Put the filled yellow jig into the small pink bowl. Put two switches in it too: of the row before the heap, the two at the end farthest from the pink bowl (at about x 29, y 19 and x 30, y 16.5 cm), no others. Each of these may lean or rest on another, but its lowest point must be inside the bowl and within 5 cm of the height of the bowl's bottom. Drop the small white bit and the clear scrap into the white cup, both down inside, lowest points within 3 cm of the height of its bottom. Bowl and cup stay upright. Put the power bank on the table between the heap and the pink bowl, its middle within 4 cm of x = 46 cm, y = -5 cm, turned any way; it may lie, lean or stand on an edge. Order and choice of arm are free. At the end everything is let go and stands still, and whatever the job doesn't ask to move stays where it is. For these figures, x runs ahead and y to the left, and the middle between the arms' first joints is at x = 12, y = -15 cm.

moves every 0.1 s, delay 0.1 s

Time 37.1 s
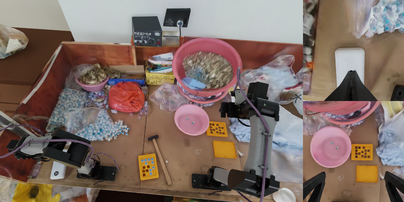C556 R597672350502589546600501493090 L379725320503596528600495508000

L495493497498502504500
L495493497498502504500
L495493497498502504500
L495493497498502505500
L494493497498502505500
L494493497498502505500
L494493497498502505500
L494493497498502505500
L494493497498502505500
L495496493498501505517
L495499488498501505517
L496504484498501504533
L498509481497501503521
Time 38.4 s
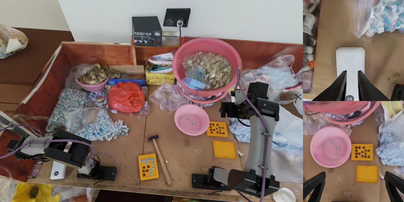C556 R597672350502589546600501493090 L379724319502596528600496508020

L500512481497502502531
L500512481497502503521
L499512481498502503531
L499513480498502503521
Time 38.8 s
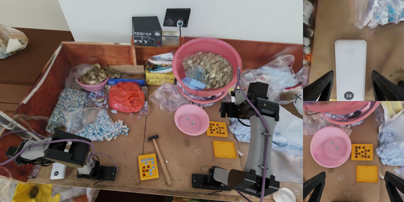C556 R597672350502589546600501493090 L379727314502596528599495510061

L499512483498502503524
L499511485498503503513
L499508490498503503507
L498505493498503502500
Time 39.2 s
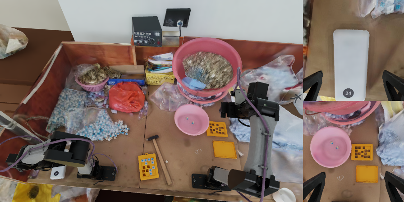C556 R597672350502589546600501493090 L379730310500596528599496511088

L499503495498503502500
L499503495498502501500
L499503495498502501500
L499503496
